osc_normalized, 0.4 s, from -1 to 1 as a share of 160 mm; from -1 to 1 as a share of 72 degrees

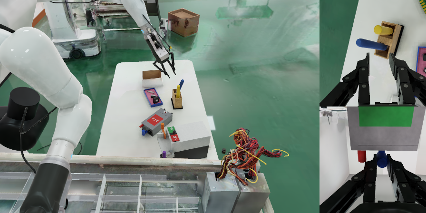R 352 -720 369, 2 -99 -16, 100 2 1, 16. L 612 283 194, 46 -10 -88, -84 -37 -40, 31. Camera 623 -801 876, -5 77 -64, 100 6 -1

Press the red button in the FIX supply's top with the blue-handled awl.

[-0.013, -0.129, -0.006, -0.042, 0.000, 0.012, 1.00, 0.000, 0.000, 0.000, 0.000, 0.000, 0.000, 0.37]
